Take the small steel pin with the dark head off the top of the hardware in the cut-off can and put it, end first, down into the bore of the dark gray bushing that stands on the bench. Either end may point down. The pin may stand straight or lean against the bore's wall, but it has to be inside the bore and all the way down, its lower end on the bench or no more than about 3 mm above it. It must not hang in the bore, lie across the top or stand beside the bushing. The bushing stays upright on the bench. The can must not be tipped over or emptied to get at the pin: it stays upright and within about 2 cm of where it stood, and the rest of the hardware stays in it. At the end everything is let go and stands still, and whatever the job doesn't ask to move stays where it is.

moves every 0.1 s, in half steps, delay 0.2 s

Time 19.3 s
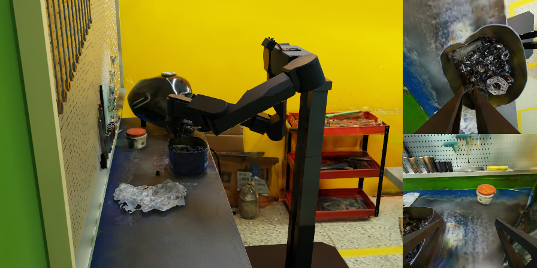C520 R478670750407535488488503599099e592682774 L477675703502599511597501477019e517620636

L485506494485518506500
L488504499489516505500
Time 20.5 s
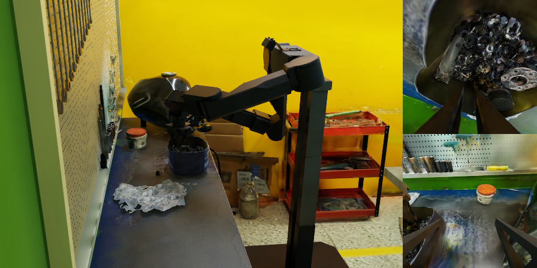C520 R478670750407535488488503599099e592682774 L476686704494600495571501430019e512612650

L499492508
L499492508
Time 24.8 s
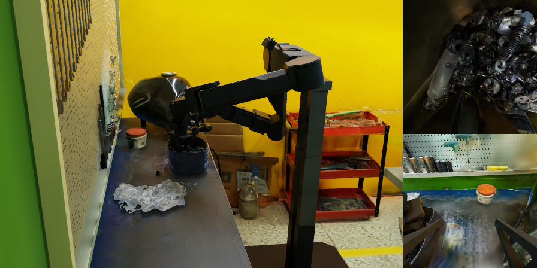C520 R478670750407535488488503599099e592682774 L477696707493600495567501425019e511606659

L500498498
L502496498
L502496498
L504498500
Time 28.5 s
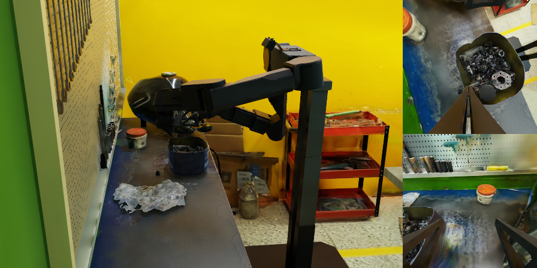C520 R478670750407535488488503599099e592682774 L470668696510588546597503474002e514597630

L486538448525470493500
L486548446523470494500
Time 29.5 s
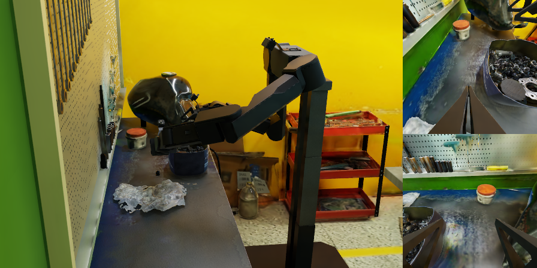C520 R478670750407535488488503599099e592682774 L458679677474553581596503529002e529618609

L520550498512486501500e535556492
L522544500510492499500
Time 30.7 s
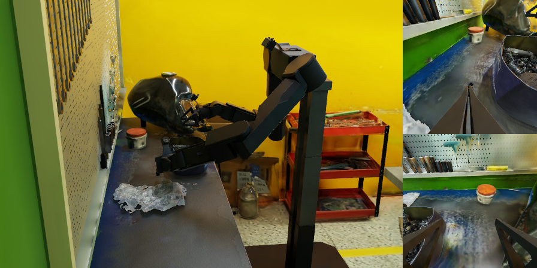C520 R478670750407535488488503599099e592682774 L458691675455536582588502548002e536632608

L514524504
L514524504
L512520503
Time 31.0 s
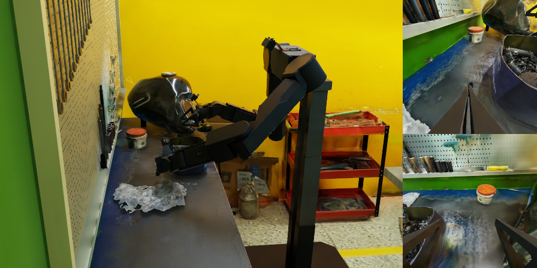C520 R478670750407535488488503599099e592682774 L458692675455536582588502548002e536632608

L508512503
L504504500
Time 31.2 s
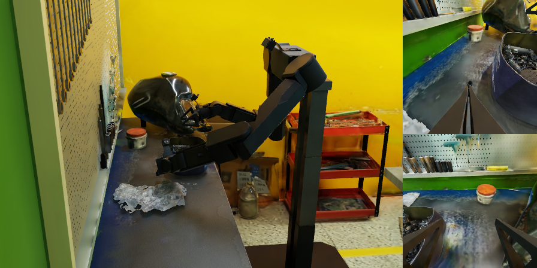C520 R478670750407535488488503599099e592682774 L459693675455536582588501548002e537633608

hold
hold
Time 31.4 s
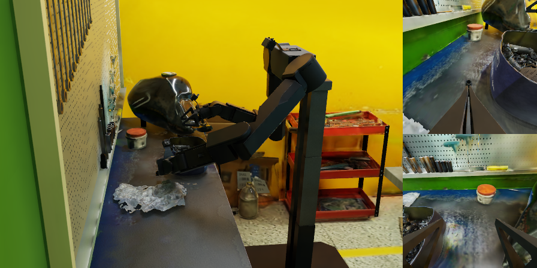C520 R478670750407535488488503599099e592682774 L459694675455537582588501548002e537634608

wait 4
L491502513
L483502528
L477500542
L476494540
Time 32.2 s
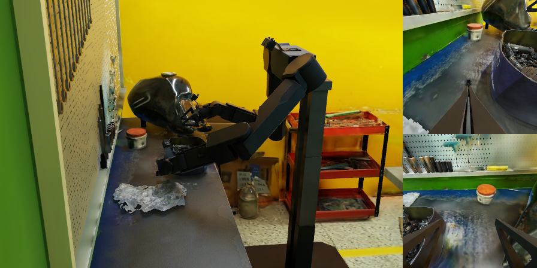C520 R478670750407535488488503599099e592682774 L459695676455537581588500548002e536634609

L480494518
L477492506
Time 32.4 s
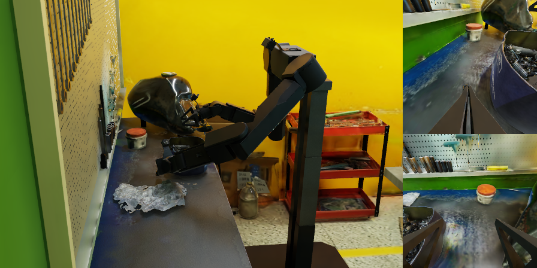C520 R478670750407535488488503599099e592682774 L458696681456537582588499547002e535635612

L477492506
L479490512
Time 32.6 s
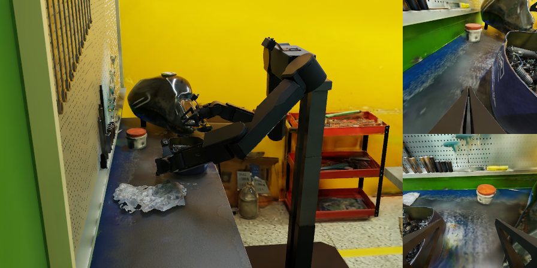C520 R478670750407535488488503599099e592682774 L458696683456536582588499547002e534636614

L480488514
L479492508
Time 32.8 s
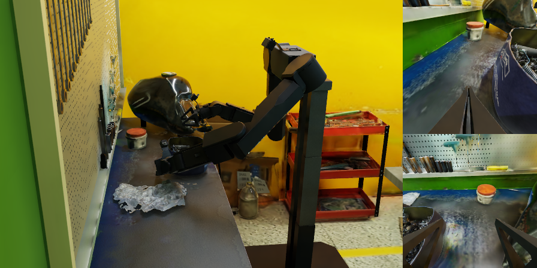C520 R478670750407535488488503599099e592682774 L457698683456537582588499548002e533636616

L480492500
L482494500
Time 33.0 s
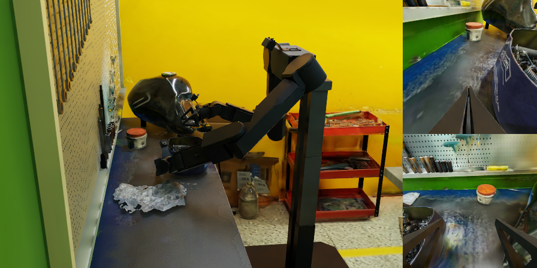C520 R478670750407535488488503599099e592682774 L456698685456537582588499548002e533636617

L484496500
L486494500
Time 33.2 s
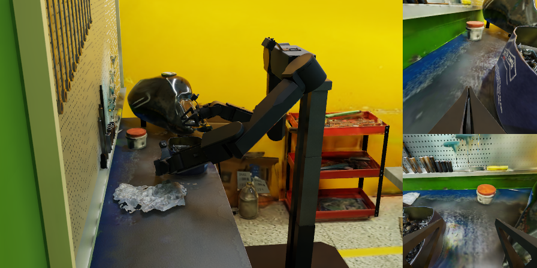C520 R478670750407535488488503599099e592682774 L456699685455537582588499548002e532636618

L486490500
L488488499
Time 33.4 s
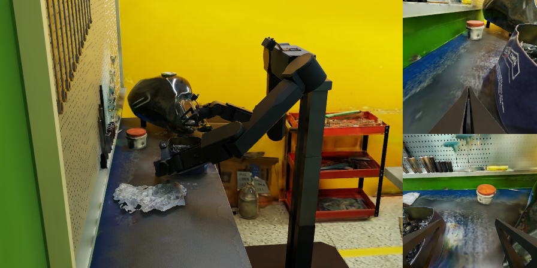C520 R478670750407535488488503599099e592682774 L455700685455537582588499548002e532637619

L488488499
L488488499
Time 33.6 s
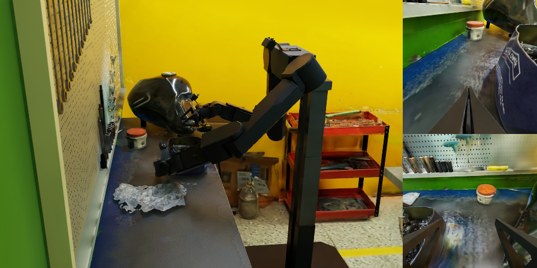C520 R478670750407535488488503599099e592682774 L455700685455536582588499548002e531637619

L488488501
L490488501
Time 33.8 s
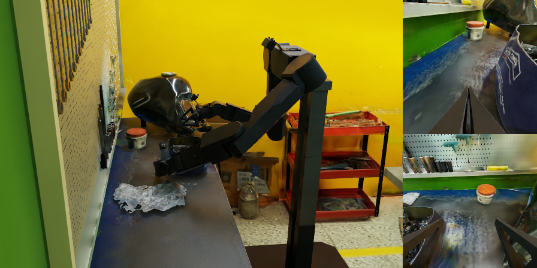C520 R478670750407535488488503599099e592682774 L455700685455536582588499548002e531637619

L494490503
L498494504
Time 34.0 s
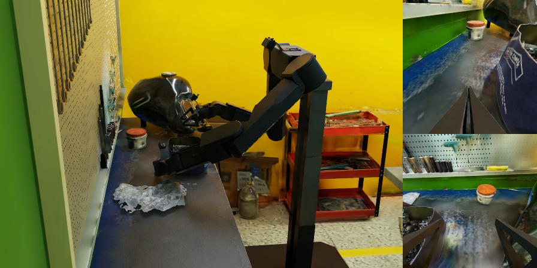C520 R478670750407535488488503599099e592682774 L455700684455537581588500548002e531636619

hold
hold
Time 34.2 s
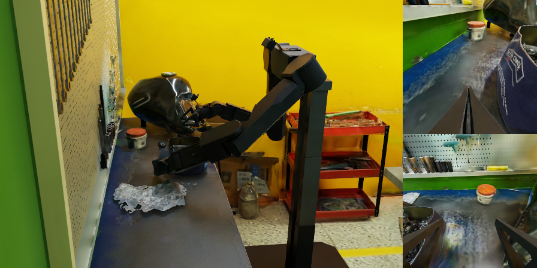C520 R478670750407535488488503599099e592682774 L454699684455537581588500548002e531636620

hold
hold
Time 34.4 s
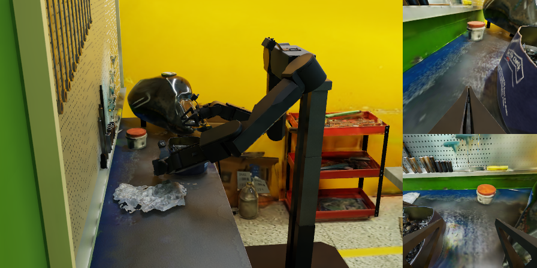C520 R478670750407535488488503599099e592682774 L454699685455537581588501548002e531636620

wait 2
L502502500
L504506500
L504510498
L506512499
L506516499
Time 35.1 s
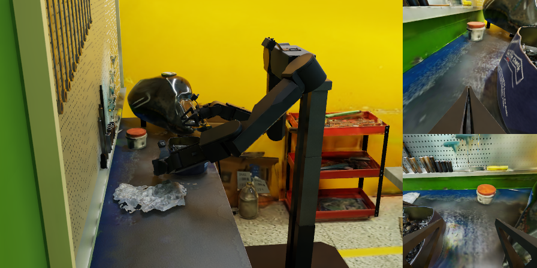C520 R478670750407535488488503599099e592682774 L454699685455536582588501548002e530635620

L506518499
L506520497
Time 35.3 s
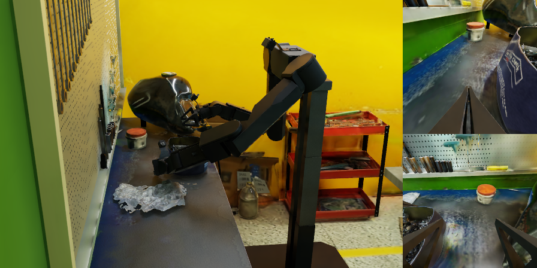C520 R478670750407535488488503599099e592682774 L454699685455536582588501547002e530636620

L508522497
L509524495
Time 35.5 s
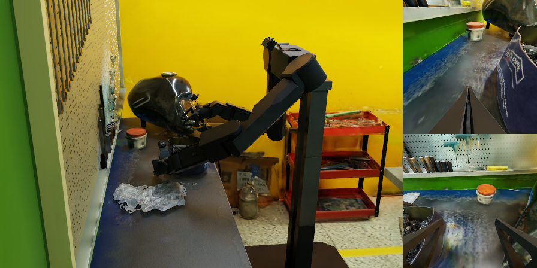C520 R478670750407535488488503599099e592682774 L454699685455536582588501547002e530636620

L507522495
L508520497
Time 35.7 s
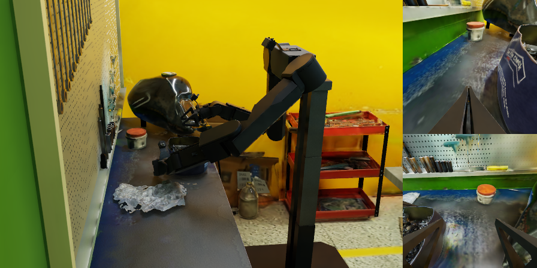C520 R478670750407535488488503599099e592682774 L454700685455536582588502548002e530636621

L508518497
L508516497
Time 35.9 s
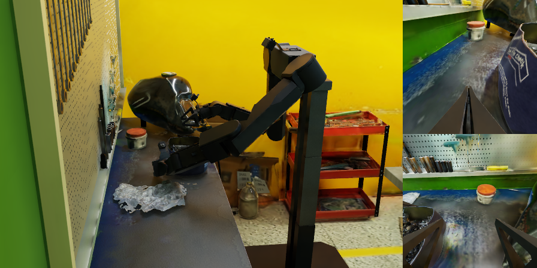C520 R478670750407535488488503599099e592682774 L454700685455536582588502548002e530636621

L508516497
L508516497
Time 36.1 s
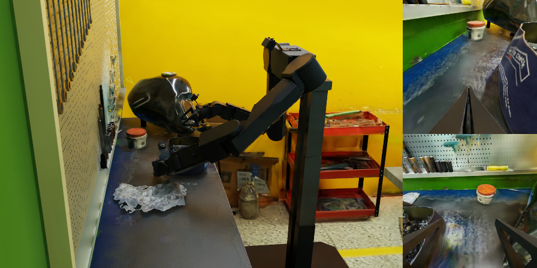C520 R478670750407535488488503599099e592682774 L453700685455536582588502548002e530636621

L508514499
L508514499
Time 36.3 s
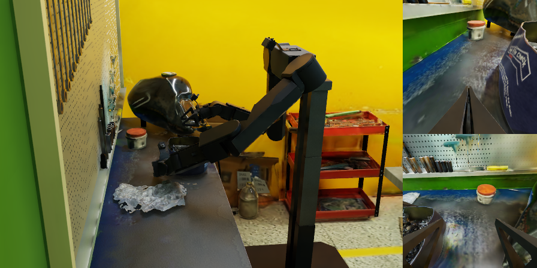C520 R478670750407535488488503599099e592682774 L453700685455536582588502548002e530636622

L508510501
L504506500
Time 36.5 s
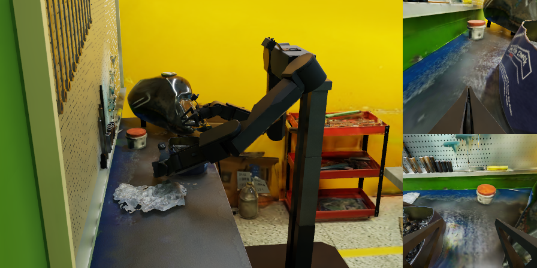C520 R478670750407535488488503599099e592682774 L454701685455536581588501548002e530636622

hold
hold
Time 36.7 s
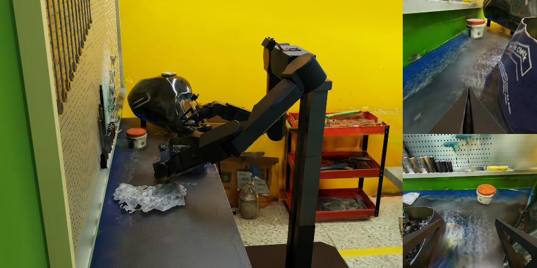C520 R478670750407535488488503599099e592682774 L454702685455537581588501548002e530637622

hold
L500500500500500500522
L500500500500500500522
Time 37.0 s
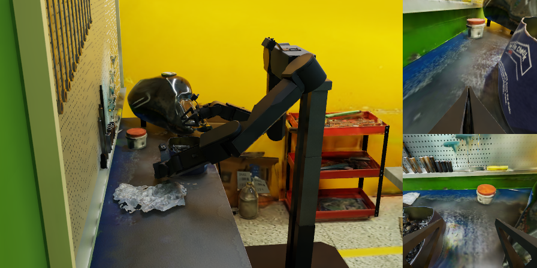C520 R478670750407535488488503599099e592682774 L454702685455537581588501548002e530637622

L500500500500500500514
hold
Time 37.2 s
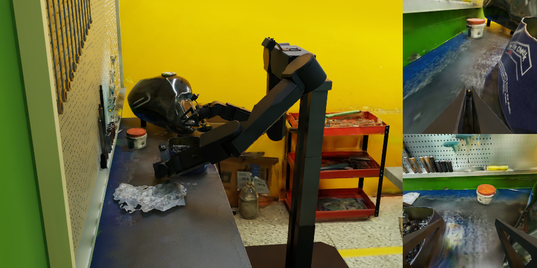C520 R478670750407535488488503599099e592682774 L454702685455537581588501548016e530637622

hold
hold
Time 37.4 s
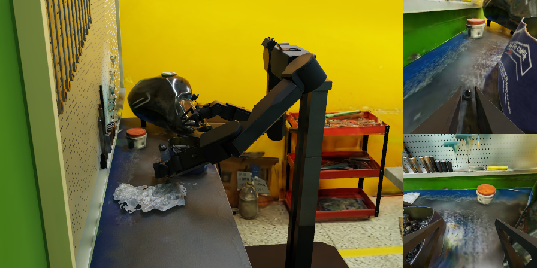C520 R478670750407535488488503599099e592682774 L454702685455537581588501548023e530637622

hold
L496488498
L492478495
L494464483
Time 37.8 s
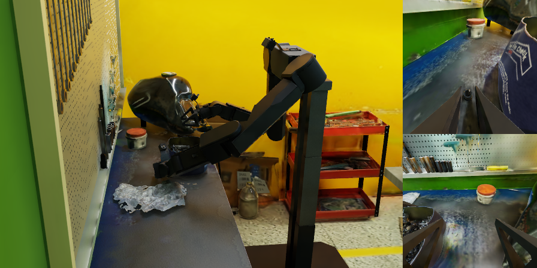C520 R478670750407535488488503599099e592682774 L455703685455537581588501548023e530637622

L493450471
L496442443502498502512
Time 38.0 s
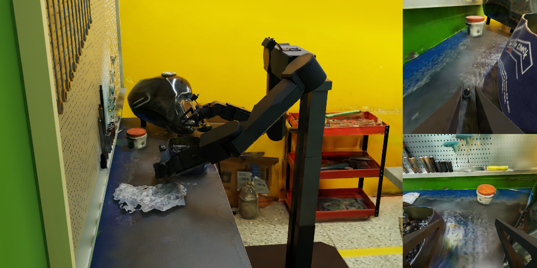C520 R478670750407535488488503599099e592682774 L455703685456539581588500547023e530637622

L498436429502498504512
L494436443503498506516
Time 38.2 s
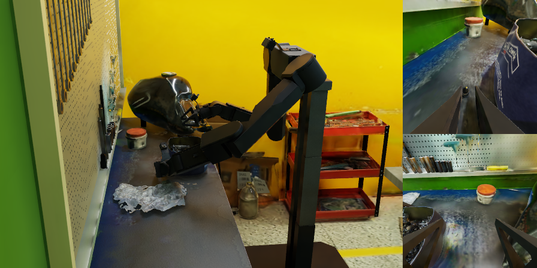C520 R478670750407535488488503599099e592682774 L457701682457539581588499547026e532636618

L490444463503498506511
L492454481504500504506
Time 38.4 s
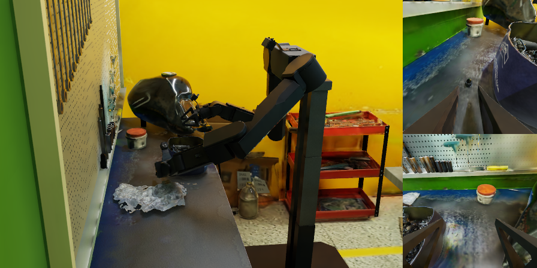C520 R478670750407535488488503599099e592682774 L458698675457540581588499547036e534634612

L493458487504500504500
L488460481503498506500
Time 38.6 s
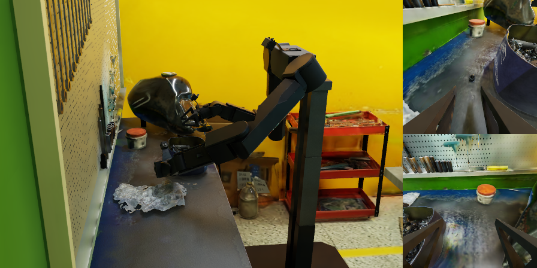C520 R478670750407535488488503599099e592682774 L458696672457540581588499547044e536633609

L487460474503496506500
L489462475
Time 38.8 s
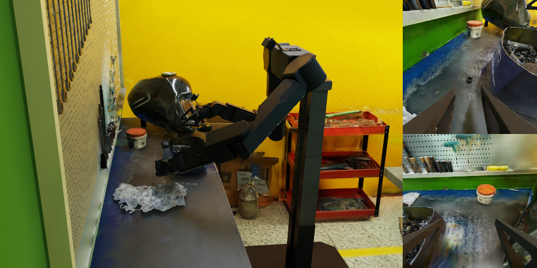C520 R478670750407535488488503599099e592682774 L459695673458540582589499546044e536632608

L490462481
L490466483
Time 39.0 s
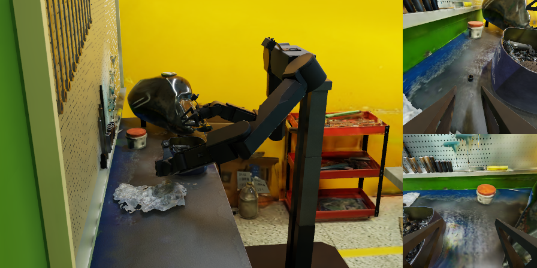C520 R478670750407535488488503599099e592682774 L460694671457539581588499547044e537632606

L485468486
L485468492
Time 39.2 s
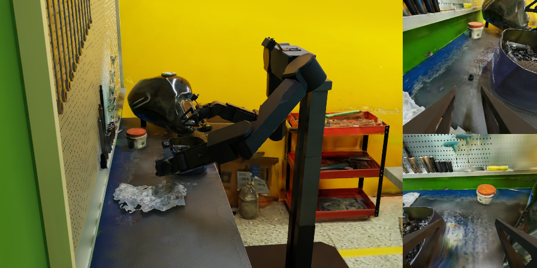C520 R478670750407535488488503599099e592682774 L460693670457539581588500547044e538631606

L485468492
L485470492
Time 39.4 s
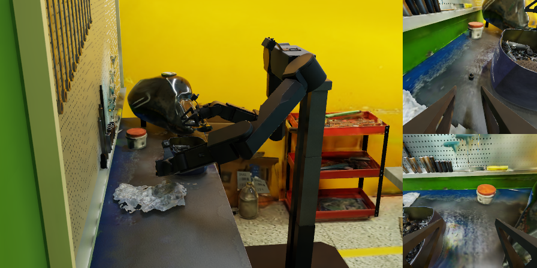C520 R478670750407535488488503599099e592682774 L460693669457539581588500547044e538631605

L485470492
L487476493
L494486497
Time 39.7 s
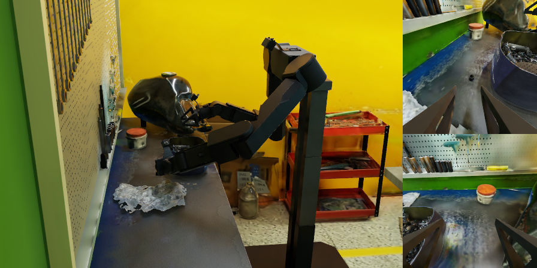C520 R478670750407535488488503599099e592682774 L459691669456538581588500548044e538631605

hold
hold
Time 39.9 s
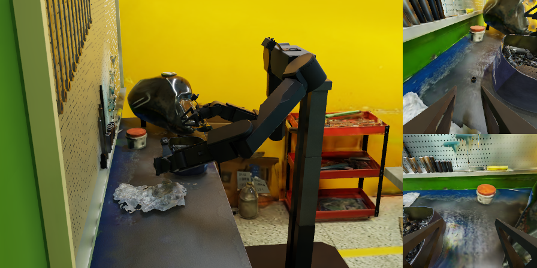C520 R478670750407535488488503599099e592682774 L458690668455537581588501548044e538630604

hold
hold
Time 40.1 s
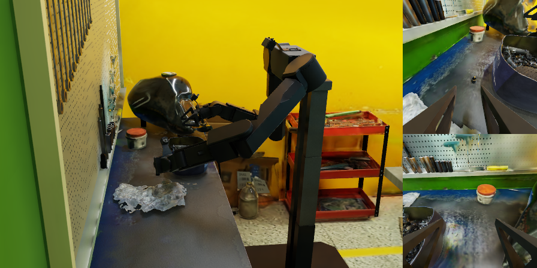C520 R478670750407535488488503599099e592682774 L458689668455537581588501548044e538630604

hold
hold
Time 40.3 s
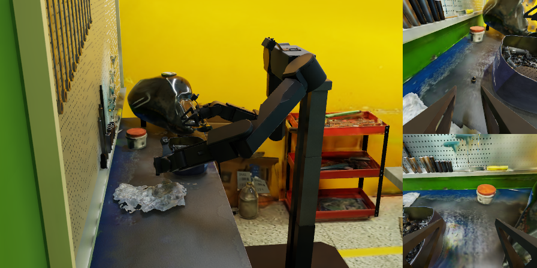C520 R478670750407535488488503599099e592682774 L458689668455537581588501548044e538630604

hold
hold
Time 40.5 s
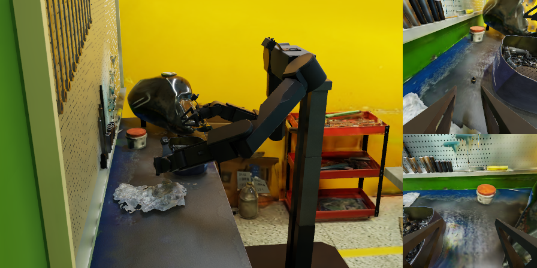C520 R478670750407535488488503599099e592682774 L458689668455537581588501548044e538630604

hold
hold
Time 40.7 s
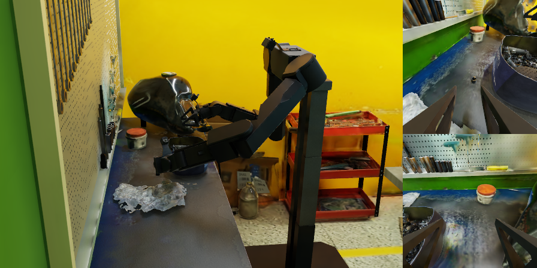C520 R478670750407535488488503599099e592682774 L458689668455537581588501548044e538630604

hold
hold
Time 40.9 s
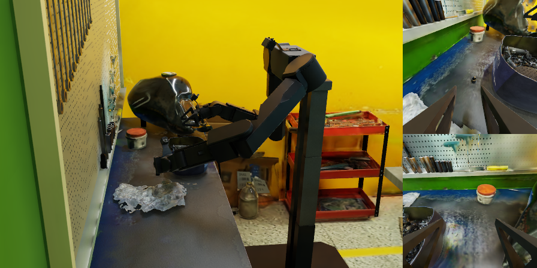C520 R478670750407535488488503599099e592682774 L458689668455537581588501548044e538630604

hold
hold
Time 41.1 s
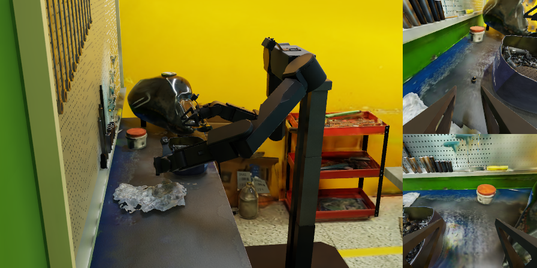C520 R478670750407535488488503599099e592682774 L458689668455537581588501548044e538630604

done
